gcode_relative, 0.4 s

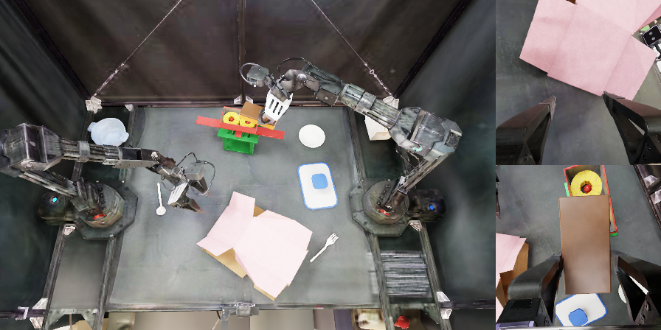R 220 -62 248, 8 44 -90, 91 -39 -11, 54. L -5 126 89, -40 -65 -65, -91 22 34, 59. Camera -308 4 1033, 42 -2 -91, -2 -100 1

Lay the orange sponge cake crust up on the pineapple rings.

T1 G91 G1 X8.7 Y-3.8 Z-15.5 A-1.8 B-3.1 C6.9 S14.0
T2 G91 G1 X-10.5 Y3.4 Z-26.0 A-0.6 B-14.2 C-15.5 S58.3
